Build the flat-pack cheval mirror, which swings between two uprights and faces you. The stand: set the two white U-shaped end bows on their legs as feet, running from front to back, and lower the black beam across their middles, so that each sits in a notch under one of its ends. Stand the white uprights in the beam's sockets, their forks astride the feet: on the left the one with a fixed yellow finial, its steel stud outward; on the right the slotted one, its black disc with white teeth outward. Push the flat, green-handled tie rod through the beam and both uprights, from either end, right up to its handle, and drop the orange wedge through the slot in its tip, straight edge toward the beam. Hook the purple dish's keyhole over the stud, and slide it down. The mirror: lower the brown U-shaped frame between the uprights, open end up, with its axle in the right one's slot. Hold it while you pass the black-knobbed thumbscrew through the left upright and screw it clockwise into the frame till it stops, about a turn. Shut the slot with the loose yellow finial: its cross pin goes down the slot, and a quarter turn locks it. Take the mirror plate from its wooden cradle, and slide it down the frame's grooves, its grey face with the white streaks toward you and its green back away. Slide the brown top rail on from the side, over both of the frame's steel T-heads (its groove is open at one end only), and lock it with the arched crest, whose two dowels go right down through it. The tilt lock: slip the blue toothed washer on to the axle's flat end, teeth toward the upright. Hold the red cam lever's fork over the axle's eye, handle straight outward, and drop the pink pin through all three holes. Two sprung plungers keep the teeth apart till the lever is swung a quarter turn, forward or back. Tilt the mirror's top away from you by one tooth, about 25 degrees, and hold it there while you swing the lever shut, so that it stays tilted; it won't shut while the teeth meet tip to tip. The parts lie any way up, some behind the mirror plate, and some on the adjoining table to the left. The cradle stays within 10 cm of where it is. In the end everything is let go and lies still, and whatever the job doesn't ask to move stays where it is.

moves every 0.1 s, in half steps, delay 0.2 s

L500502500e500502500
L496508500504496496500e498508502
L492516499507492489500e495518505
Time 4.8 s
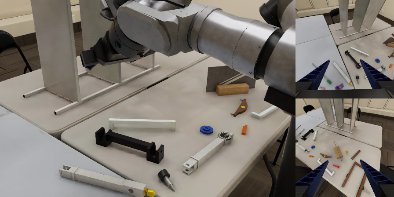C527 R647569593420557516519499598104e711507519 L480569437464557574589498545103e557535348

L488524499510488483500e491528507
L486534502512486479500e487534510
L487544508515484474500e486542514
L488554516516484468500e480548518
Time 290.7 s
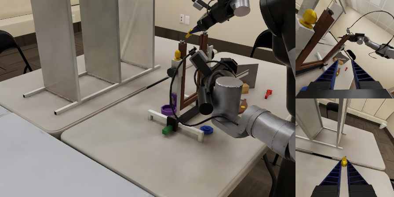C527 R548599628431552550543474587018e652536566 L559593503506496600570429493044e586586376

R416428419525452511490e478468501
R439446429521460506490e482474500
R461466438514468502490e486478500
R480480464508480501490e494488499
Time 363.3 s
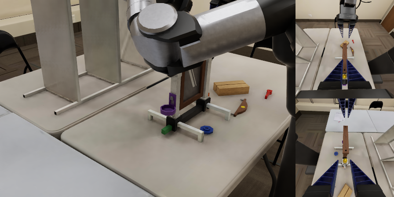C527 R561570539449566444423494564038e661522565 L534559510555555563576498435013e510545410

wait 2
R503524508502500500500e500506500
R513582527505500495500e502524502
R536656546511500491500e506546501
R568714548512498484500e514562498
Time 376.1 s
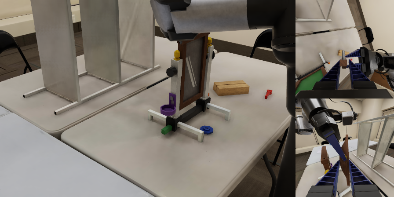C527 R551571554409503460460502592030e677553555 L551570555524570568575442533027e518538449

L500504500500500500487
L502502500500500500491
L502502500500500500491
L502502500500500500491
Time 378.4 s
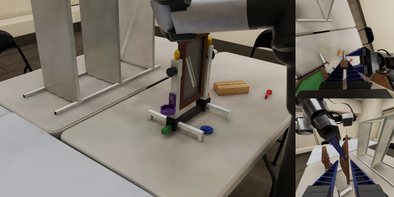C527 R552570554408503460460502592040e677553555 L551571555523570568575443533010e518539449

R507502505
R507502505
R509500505
R509500505
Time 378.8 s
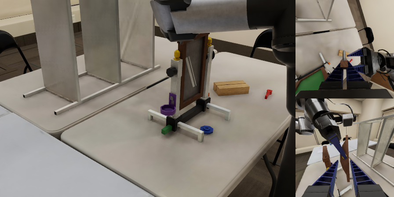C527 R554570555409503460460502592040e678552555 L551571555523570568575443533010e518539449

R508500503
R508502503
R508500503
R509500505
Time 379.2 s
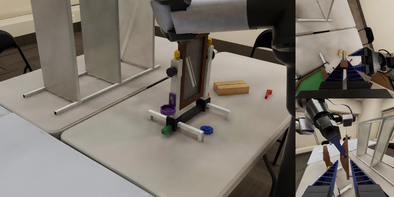C527 R556570555408503460460502592040e679552554 L551571555523570568575443533010e518539449

R509500505
R504502504
hold
hold
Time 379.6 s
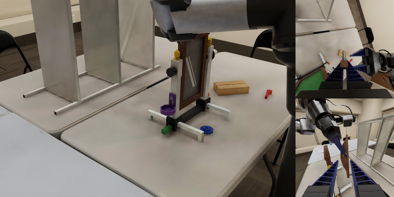C527 R557570556409503460460502592040e680551554 L551571555523570568575443533010e518539449

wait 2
R502502500e502502498
R507506495504500504500e507504495
R512510484511500507500e513508488
R515514476515500508500e520510484
R519514472520500512500e524510479
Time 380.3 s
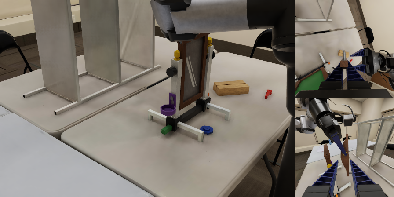C527 R558571556408503460460500592040e681552554 L551571555523570568575443533010e518539449

R522516467522500514500e529512474
R526516465524502515500e533512470
R530514464528504515500e536508468
R532512462530504515500e538506463
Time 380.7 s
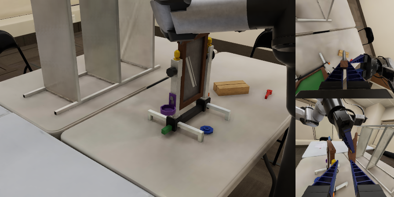C527 R562575550408501461461480590040e687554549 L551571555523570568575443533010e518539449

R532508462530504515500e538504463
R530506466530504515500e536500462
R529502468530506513500e536498462
R527500471527506511500e534496462
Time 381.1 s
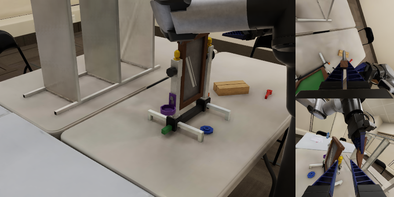C527 R569577542407500463467454583040e695555541 L551571555523570568575443533010e518539449

R525498473525506511500e530494466
R521498477523506509500e527492469
R518498482519504506500e521492473
R513496486515504504500e516494480
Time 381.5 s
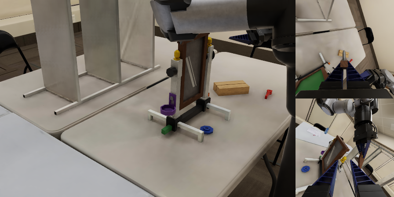C527 R574577537406499467476435572040e701554534 L551571555523570568575443533010e518539449

R507498491508502501500e509496489
R502498496e504498496
hold
hold
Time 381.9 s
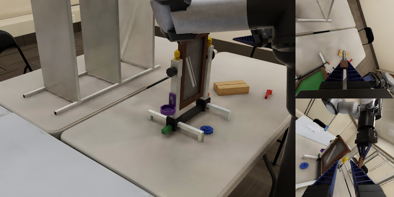C527 R577577534405500469478429566040e704553531 L551571555523570568575443533010e518539449

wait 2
L500500498500498498491e500502500
L501500494497494490491e498504496
L501500488494488481491e497508490
L496498482491482473491e494514485
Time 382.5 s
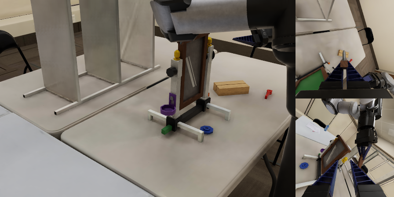C527 R577577534405500469478429566040e704553530 L551571555523570568574442534010e518539449

L495498476488476465491e491518479
L495498474487472459491e491522475
L494498468485468455491e491524471
L494496464480466450491e492526467
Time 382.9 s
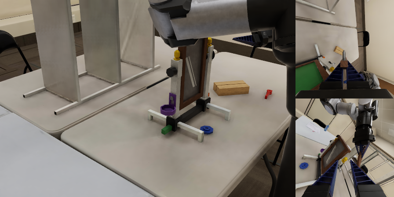C527 R577577534405500469478428566040e704553530 L551571551529569566552430549010e517542445

L492492463480466448491e492526467
L487492459478464446491e494528462
L487492457475462445491e493528459
L487490457475462445491e495528458
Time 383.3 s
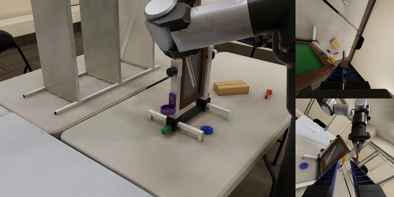C527 R577577534405500469478428566040e704553530 L550569544538566565508428568010e515548439

L487490455476466446491e497526458
L487490455474468449491e499524458
L485490455474468451491e499522460
L487488457477470454491e501520460
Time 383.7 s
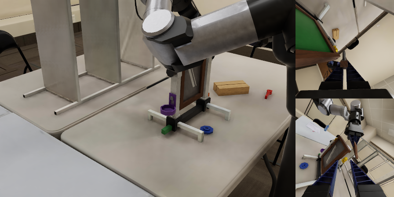C527 R577577534405500469478428566040e704553530 L548568536546561564466445576010e514553431

L487492459477474460491e502518464
L488492465480478464491e502514470
L490492469482482470491e503512473
L491494475487486475491e501508478
